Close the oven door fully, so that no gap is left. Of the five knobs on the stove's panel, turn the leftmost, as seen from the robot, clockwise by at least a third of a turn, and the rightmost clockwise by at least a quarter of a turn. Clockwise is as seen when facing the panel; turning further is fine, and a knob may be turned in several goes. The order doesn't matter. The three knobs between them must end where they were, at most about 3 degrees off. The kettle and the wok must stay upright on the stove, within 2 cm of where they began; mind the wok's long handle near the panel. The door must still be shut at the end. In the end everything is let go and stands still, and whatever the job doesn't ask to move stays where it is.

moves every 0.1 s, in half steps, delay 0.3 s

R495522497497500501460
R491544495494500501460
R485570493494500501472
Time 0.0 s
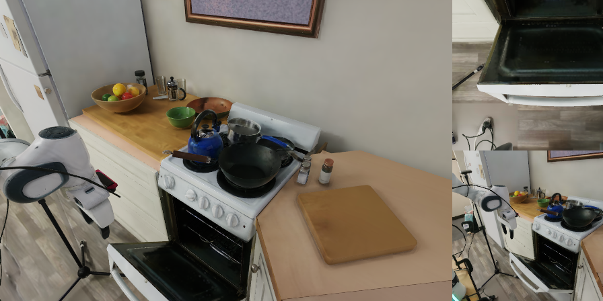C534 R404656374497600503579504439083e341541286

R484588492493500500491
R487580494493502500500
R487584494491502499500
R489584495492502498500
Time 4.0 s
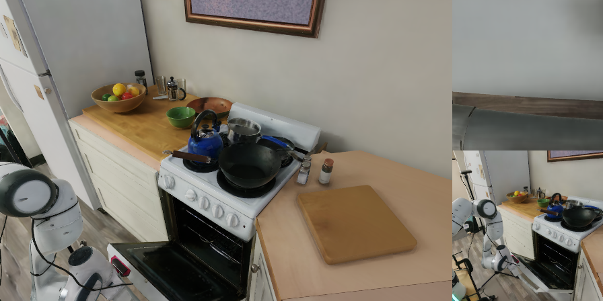C534 R398758376510599513579500438040e376598357

R567398586515500488500
R573398592516498486500
R577400596517498484500
R583402602517496484500
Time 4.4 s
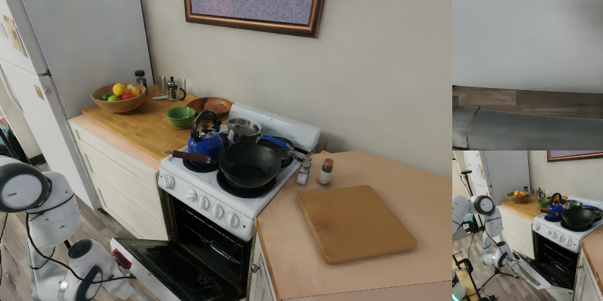C534 R401751380512598515578500437040e375592355

R588402608517496484500e501448468
R593404613518496483500
R594408611516496482500
R590420602514496485500
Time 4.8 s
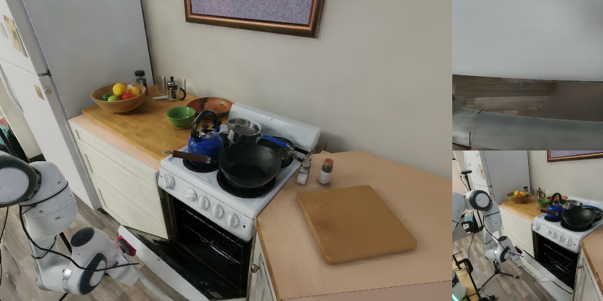C534 R408739391517596522577501437040e374584351

R586432593510498487500
R569450568506498490500
R561452565506496490500
R555448567507496488500
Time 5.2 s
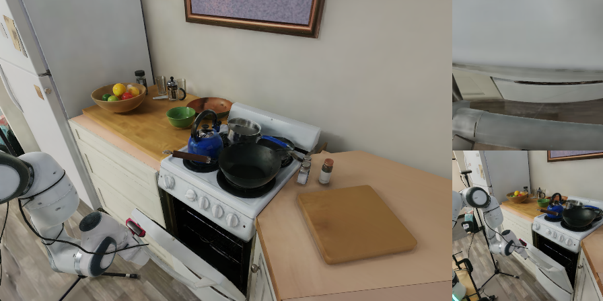C534 R420728405523592531578502437040e375580349

R548432567510490483500
R542416566512486477500
R531396561512480470500
R517382560512474465500
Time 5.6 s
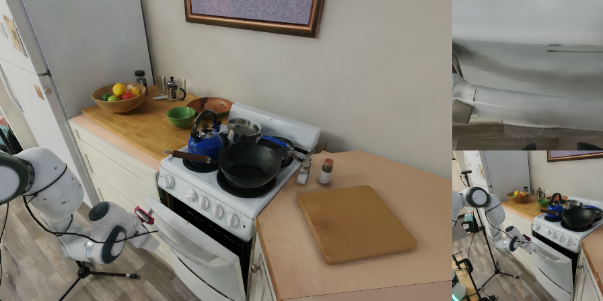C534 R427721416527589536579501438040e374579349

R503370560511470462500
R497364559509468459500
R496368556505466458500
R495374558501466456500e435464488
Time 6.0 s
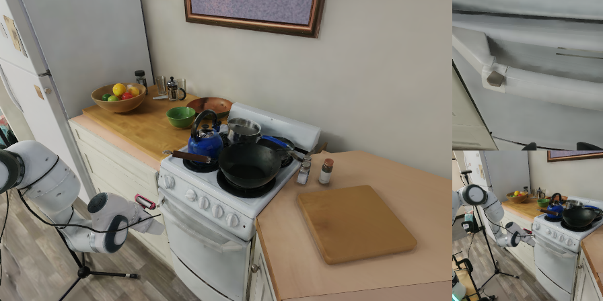C534 R431709424534583545584494446040e370577349

R500398561500468458500
R503420563498470461500
R507448546499478471500
R515464549500484474500
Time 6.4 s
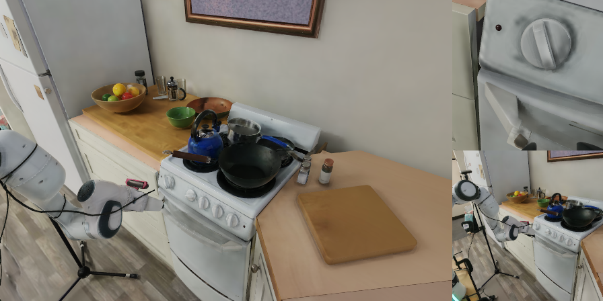C534 R431690436543572555589476462040e359574350

R520478548500486477500
R521486550500488477500
R517492541500490481500
R518492539501492484500
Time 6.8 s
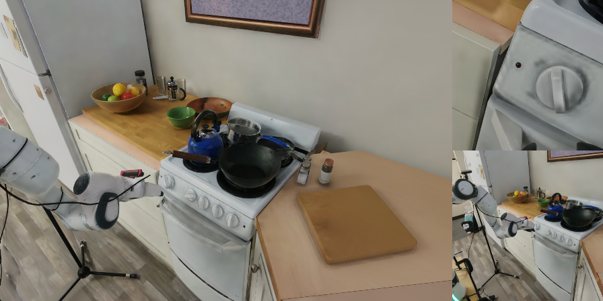C534 R430684442545568558589467470040e356573350

R517490537501494487500
R519486535501494487500
R518486532501494487500
R515488526500496488500
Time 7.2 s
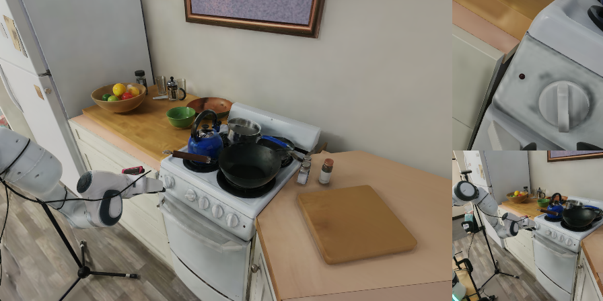C534 R432684447546566560589461474040e355577353

R513490524500496488500
R513490524500496488500
R515488526500496488500
R512490522501496491500
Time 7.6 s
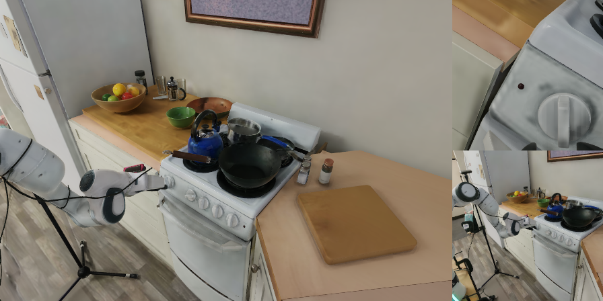C534 R433683450547564561588459475040e355578354

R513490517501498491500
R510490513500498493500
R510490511500498493500
R508490510500498493500
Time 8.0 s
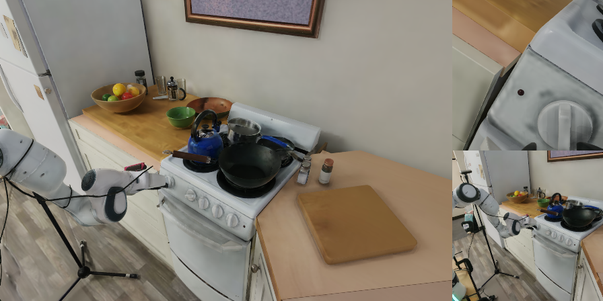C534 R434683452547563561587458476040e355580355

R509492508500498493500
R509492508500498493500
R509492508500498493500
R509490508500498493500
R508490510501500494500
R506492509
R503494507
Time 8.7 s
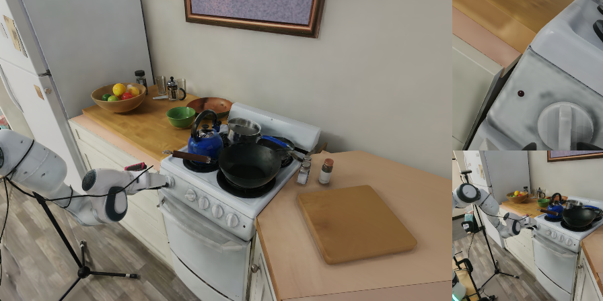C534 R434683452547563561587457477040e355580355

R503494507
R504494505
R504492505
R504492505
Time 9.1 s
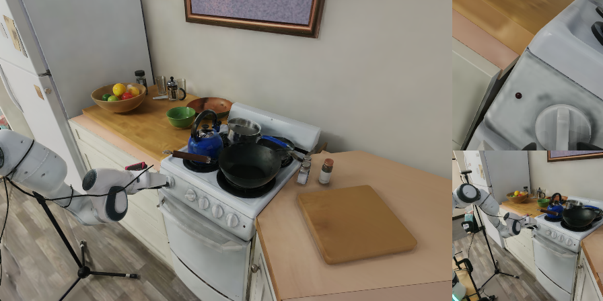C534 R434683453548563562587456477040e354580355

R504494505
R504494505
R504494505
R503492507
R503492507
R501494506
R502496504
R502496504
R501496503
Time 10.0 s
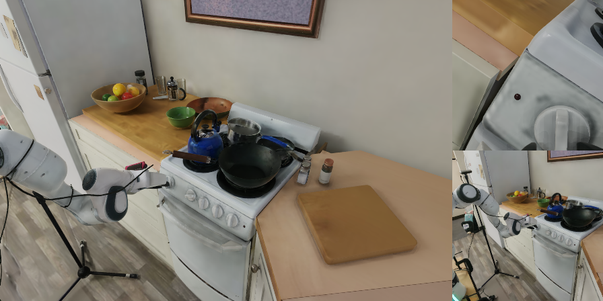C534 R435683453548562562587456476040e354581355

R501496503
hold
hold
hold
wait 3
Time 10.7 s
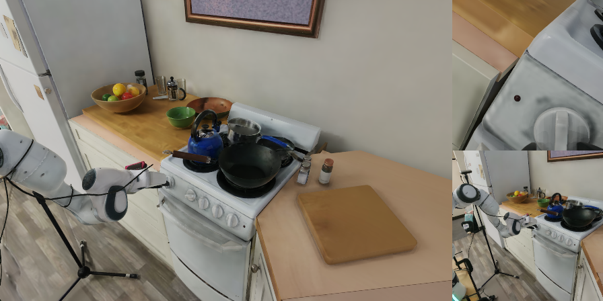C534 R435682453549562562586455476040e354581356

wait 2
R503500502
R505500503
R509498505
R510498506
R510500504
R508502502
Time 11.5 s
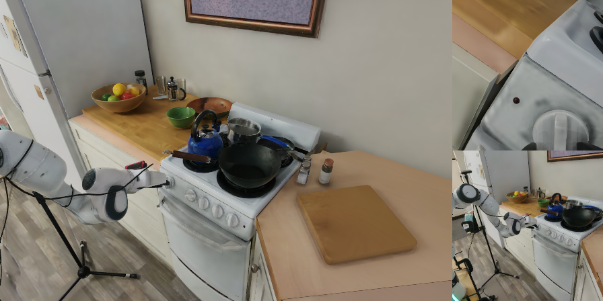C534 R435682454549561562586455477040e353581356

R507504500
R506504499
R506502499
R506502499
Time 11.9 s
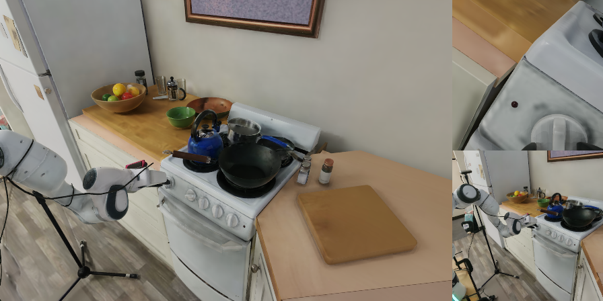C534 R435681454549561562586454477040e354581356

R506502499
R506502499
R506502499
R506502499
R503504499
hold
R497504501
R494504501
R494504501496498502495
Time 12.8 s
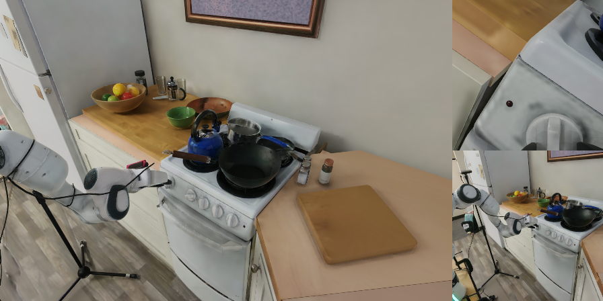C534 R437681454550560562586454476040e354582356

R494504501496498502495
R494504501498498503490
R494504501498498503490
R493504500498498503490
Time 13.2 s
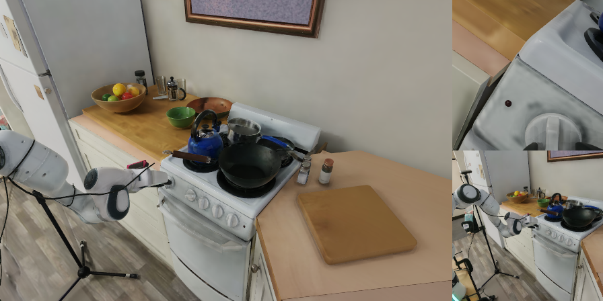C534 R437681454550560562586454476037e354582356

R492504502497498501490
R492504502497498501490
R494502501497498501490
R497500501497498501491
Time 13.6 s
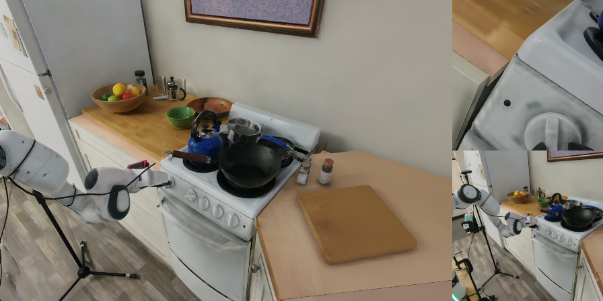C534 R437681454550561562586455476021e354582356

R500498500497498501493
R501498498497498501493
R501498498497498501495
R501498498497498501505
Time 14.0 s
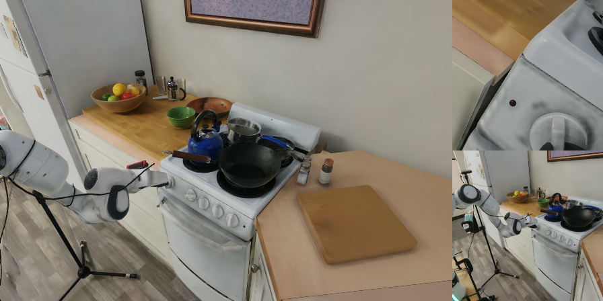C534 R436682454549561562586455476013e354582356

R505496496505508510500
R509496494514518520500
R509496494533542546500
R509496494549564565500
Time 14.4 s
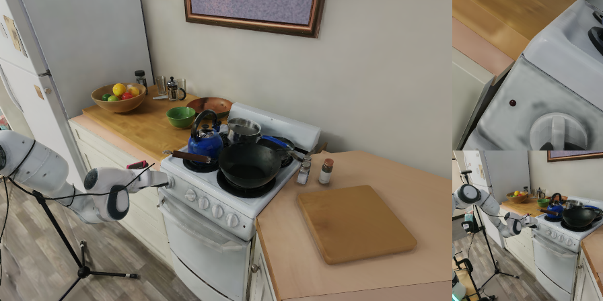C534 R436682454549561562586455476013e355581356

R509496494560576579500
R509496494564582584500
R509498494564584586500
R507498493566584587500
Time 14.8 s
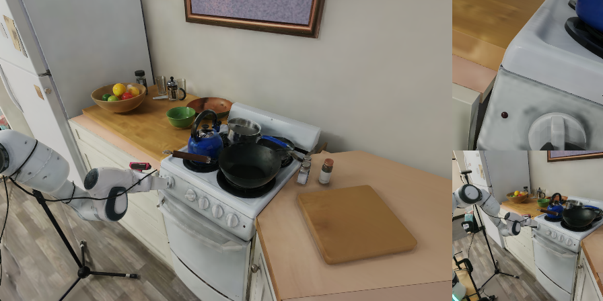C534 R436682455549561562584485449012e358580355

R507498493566586587500
R507500493566586587500
R505500491566586587500
R505500491568586588500
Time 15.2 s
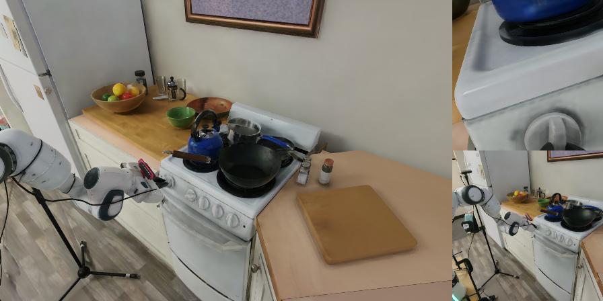C534 R437681455549561562552537423013e363579352

R504500490568586588500
R502500492568586588500
R501502491557574575500
R500502493548562563505
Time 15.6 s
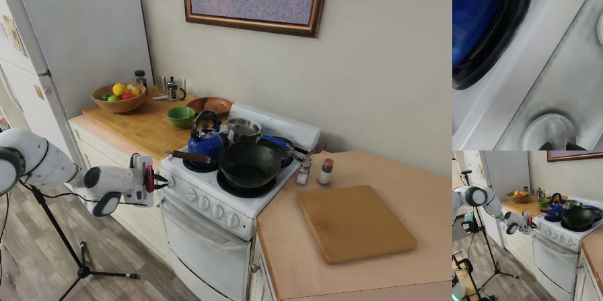C534 R437681455549561562502570429014e368579351

R500502493531542540500
R499502494520526524500
R499502494512516512500
R499502494507510507500
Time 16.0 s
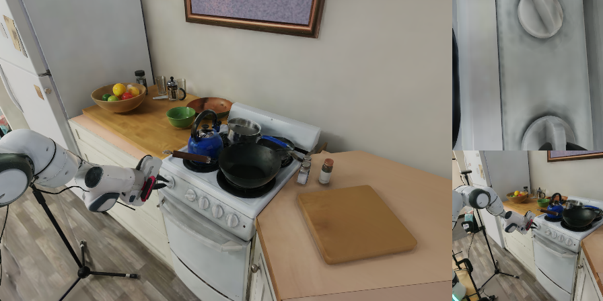C534 R438681454548562562452578459014e374579348

R499502494506508506500
R499502494504508505500
R499502494504508505500
R499502494505508503500
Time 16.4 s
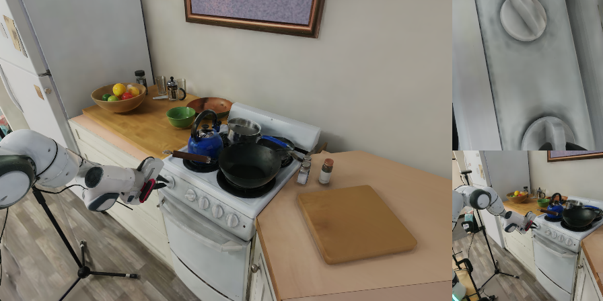C534 R438681454548562562448577463014e375579348

R499502494505506503500
R499502494505506503500
R499502494505506503500
R499502494505506503500
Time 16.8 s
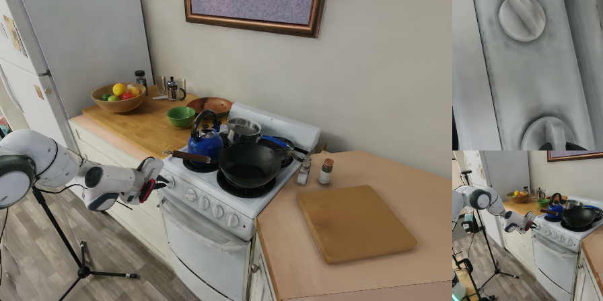C534 R438681454548562562447577464014e375579348

R499502494503506502500
R499502494e493498503
R497500493501504503514
R496500491502502501506
R489494484
R482488480
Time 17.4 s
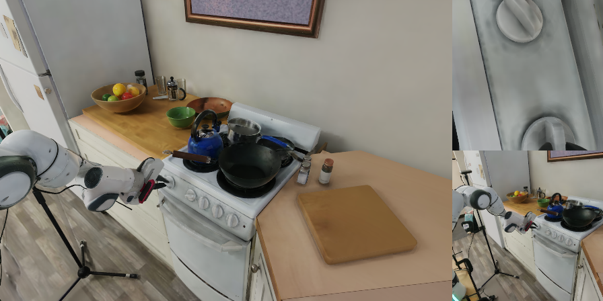C534 R438681454548562562446577466019e375579348

R478482470493492496500
R477478465484484492500
R483472452475474487519e469440467
R490470440467468482519
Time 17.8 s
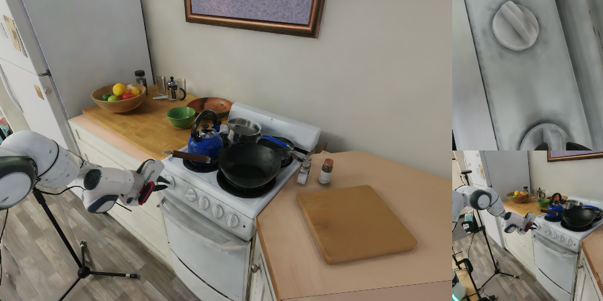C534 R438682452550561561445577467021e375579348

R501476426461462479509
R508482418460460478500
R518490413461458476500
R527496406461456476500
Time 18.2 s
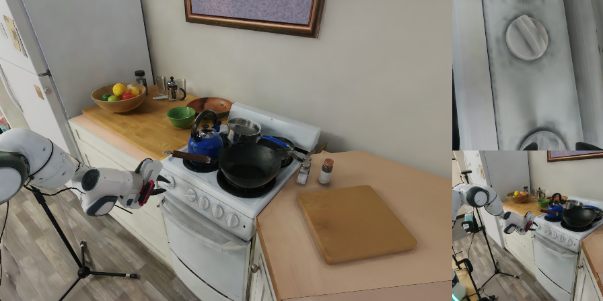C534 R439680446549563560456577454039e374574345

R535502404461456476500
R541504406462456474500
R522498429471468482500
R524498435471468482500
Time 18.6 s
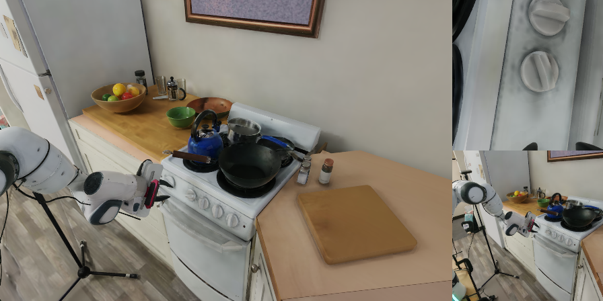C534 R446680436547566558477573435039e377570339

R524498437470464479500
R514496450476470485500
R527496441474468482500
R533496435471464478500
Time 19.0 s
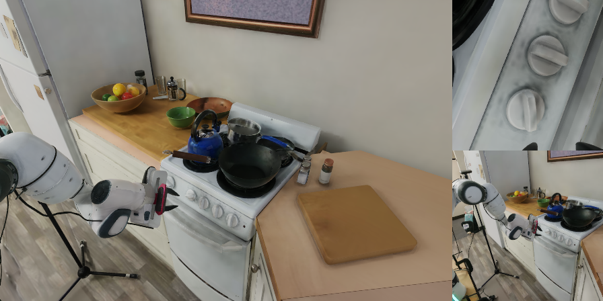C534 R453681427546568557495566425039e382568334

R541492434469458474500
R548490429468458471500
R552488431468458468500
R550484437468458468500
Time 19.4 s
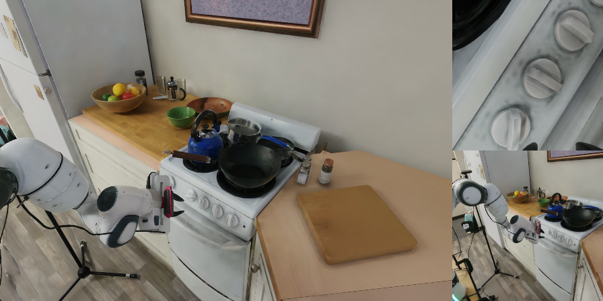C534 R461682419545569557513558420039e387568329

R551482444469456467500
R555478449470456465500
R562478453470458465500
R565480455471458463500
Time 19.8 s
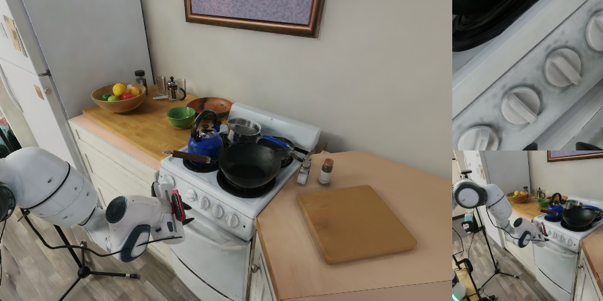C534 R470681409545568557537544418039e392568323

R569482460471458463500
R572488462471458463500
R577496470475462464500
R578502475477464465500
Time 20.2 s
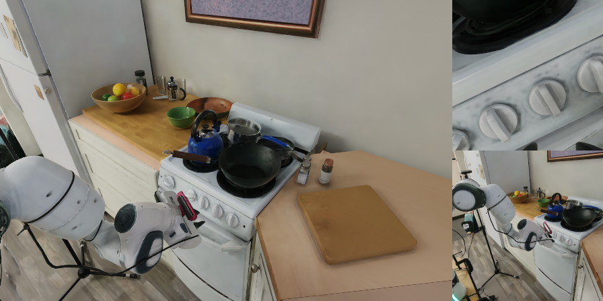C534 R479678403546567558556529422039e397568317

R575510485481468470500e554542462
R567514494485472474500e552546464
R550514503488480481500
R543516510492484483500
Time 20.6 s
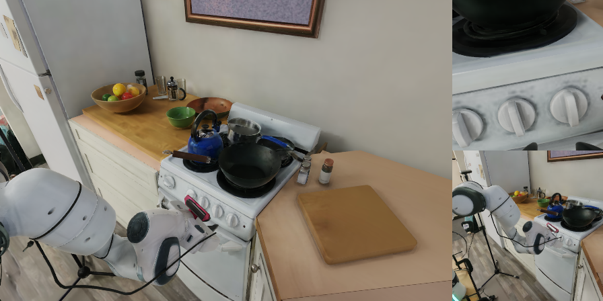C534 R492676395547565559573509432039e403571311

R534514516492486486500
R527512521491486488500e523530493
R523510524493488489500
R520510521494490491500
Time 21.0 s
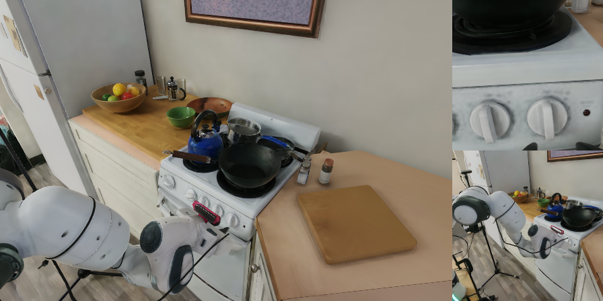C534 R498677394548563561577503436039e408576308

R518512520494492491500
R512510519493494493500
R511510521493494493500
R509508524494494494500e507512504
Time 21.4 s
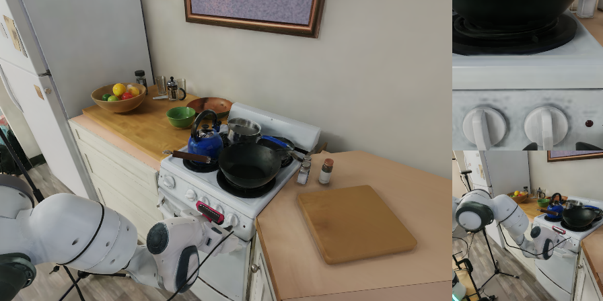C534 R501678396549561562579500438039e410580308

R507508523493496496500e505510503
R505506519493496496500
R504506512493496496500
R503504507493496496500
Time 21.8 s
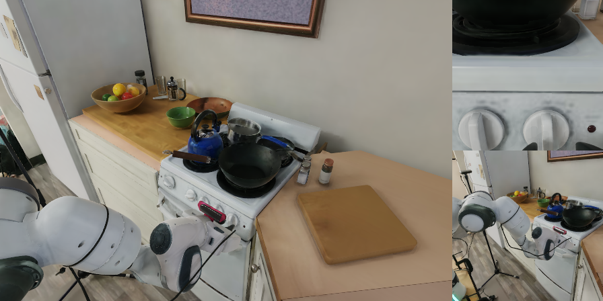C534 R503679398549560563580499439039e412582308

R505504503492498498500
R502504504492498498500
R502504504492498498500
R501504506493496496500
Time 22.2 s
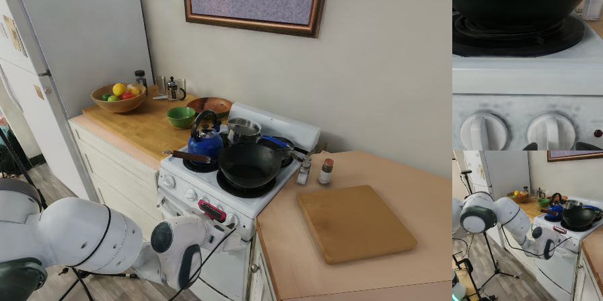C534 R503680399549560563580499440039e412583308

R501504506493496496500
R501504506492496498500
R501504506492496498500
R501504506492496498500
R501504506493496496500
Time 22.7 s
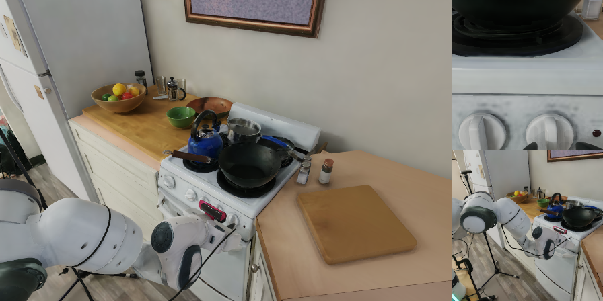C534 R503680399549560563580499439039e412583308

R501504506493496496500
R500504504495498497500
R500504504495498497500
R500506507495498497500
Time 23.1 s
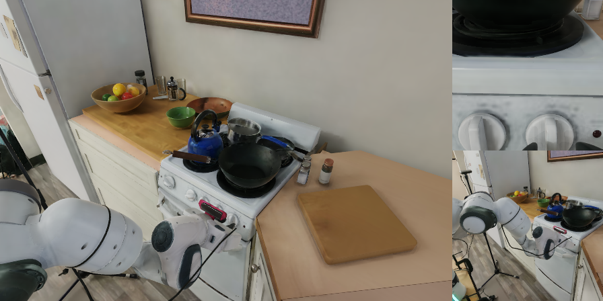C534 R503680399549561563580498440039e412583308

R503506511
R503508514
R504510517
R502508515
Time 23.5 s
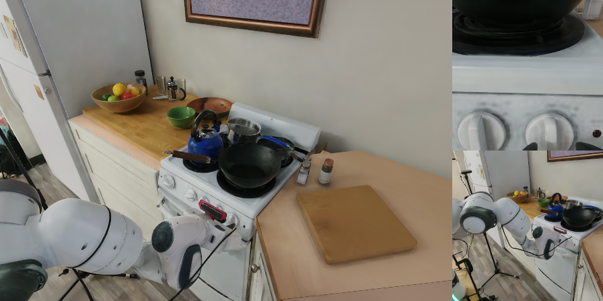C534 R503680399549561563580498440039e412583308

R502506513
R503504511
R502504508
R502504508
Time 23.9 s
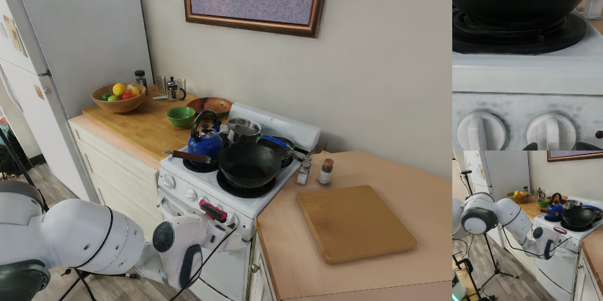C534 R504681400549561563580498440039e413584308

R500504507
R500504507
R500502507
R500502507
R500502507
R500502507
R500502507
R500502507
R501502503
hold
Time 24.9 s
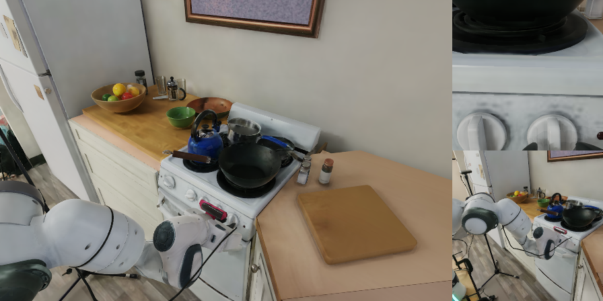C534 R504681401549561563580497440039e413584309

R503502495
R503502495498500499495
R503502495498500499495
R502500497498500499490
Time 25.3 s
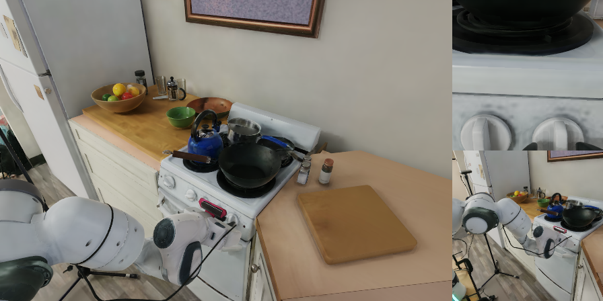C534 R503681402549561562581496441039e413584309

R501500498500500500490
R501500498499500502490
R501500498499500502490
R501500498500500500490
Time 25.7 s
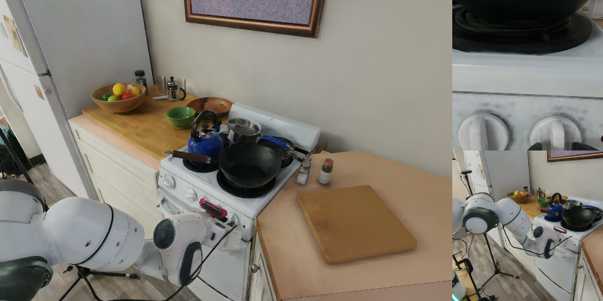C534 R504681402549561562581496441029e413584309

R498498499500500500490
R497500501500500500492
R498500499500500500494
R499500497500500500495
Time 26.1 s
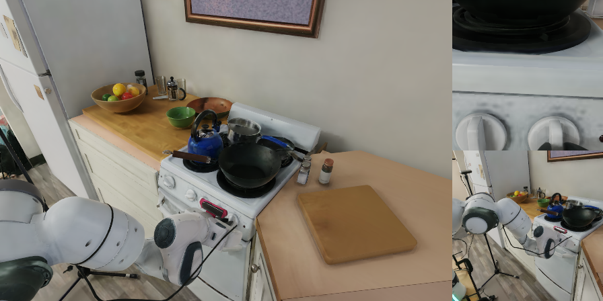C534 R504681402549562562580496441014e413584309

R499500497500500500495
R499500497500500500495
R499500497508510510505
R499500497516520519500
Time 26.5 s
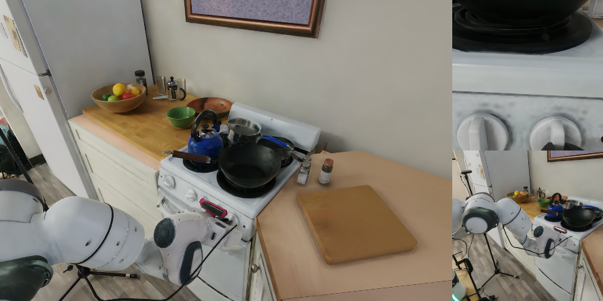C534 R504681402549562562580496441010e413584310

R499500497537548546500
R499500497555570571500
R499498497569584587500
R499498497573590594500
